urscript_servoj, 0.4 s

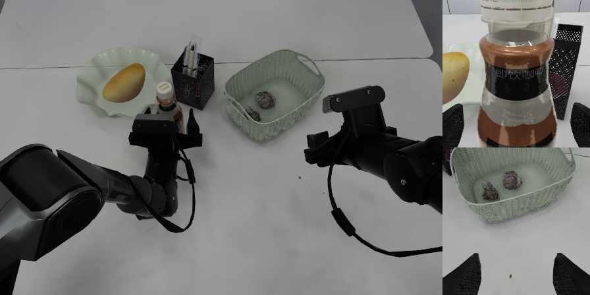R joints 18 81 -44 -3 15 3, 352 -194 178, 66 20 -73, 30 -96 0, 54. L joints -39 132 -59 -42 -65 15, 470 99 74, 98 -1 -19, -1 -100 -1, 82. Camera 22 -14 695, 51 0 -86, 1 -100 0
servoj([0.3133, 1.4169, -0.7742, -0.0511, 0.2593, 0.0535]) # right
rq_move(116) # right
servoj([-0.6872, 2.3097, -1.0270, -0.7343, -1.1359, 0.2538]) # left
rq_move(41) # left

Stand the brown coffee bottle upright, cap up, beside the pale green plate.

servoj([-0.7119, 2.2515, -0.9718, -0.7650, -1.1340, 0.2727]) # left
rq_move(32) # left
